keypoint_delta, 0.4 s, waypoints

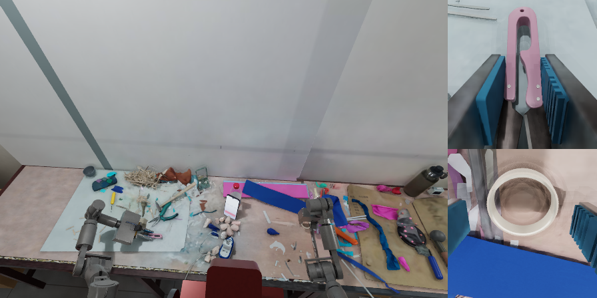R 450 1172 536, 1 98 18, -100 0 7, 67. L -387 1173 467, 76 65 -5, -7 0 -100, 22. Camera 1205, 0 74 67, 100 0 0

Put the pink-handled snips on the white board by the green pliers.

R499515502494500499506500498 L500508500499500482501499518
